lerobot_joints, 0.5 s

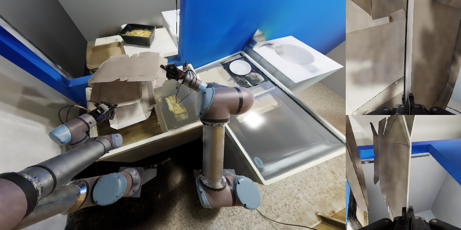R joints 94 -36 75 -251 -29 129, 681 102 324, 37 89 26, 6 -30 95, 3. L joints 100 -90 149 -206 -113 85, 447 416 200, 82 -25 -51, 56 19 81, 3. Camera 99 15 749, 46 2 -89, 2 -100 -1
{"right_j1.pos": 93.7, "right_j2.pos": -36.3, "right_j3.pos": 75.3, "right_j4.pos": -251.3, "right_j5.pos": -29.4, "right_j6.pos": 129.5, "right_grip.pos": 3, "left_j1.pos": 100.4, "left_j2.pos": -89.5, "left_j3.pos": 149.3, "left_j4.pos": -206.3, "left_j5.pos": -112.7, "left_j6.pos": 84.7, "left_grip.pos": 3}

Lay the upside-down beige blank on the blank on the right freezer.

{"right_j1.pos": 91.2, "right_j2.pos": -42.5, "right_j3.pos": 84.5, "right_j4.pos": -249.2, "right_j5.pos": -31.9, "right_j6.pos": 130.5, "right_grip.pos": 0, "left_j1.pos": 100.4, "left_j2.pos": -89.5, "left_j3.pos": 149.3, "left_j4.pos": -206.3, "left_j5.pos": -112.7, "left_j6.pos": 84.7, "left_grip.pos": 0}
